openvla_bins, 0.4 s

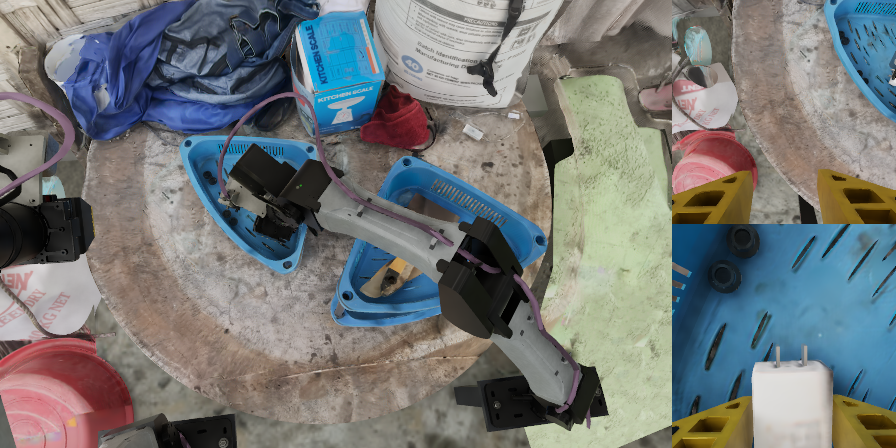R -112 -16 852, -31 10 94, 32 -93 20, 37. L -317 -1 541, -11 -11 99, 99 -7 10, 33. Camera 832, 7 -33 -94

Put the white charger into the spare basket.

128 128 128 128 128 128 133 128 128 128 128 128 128 90
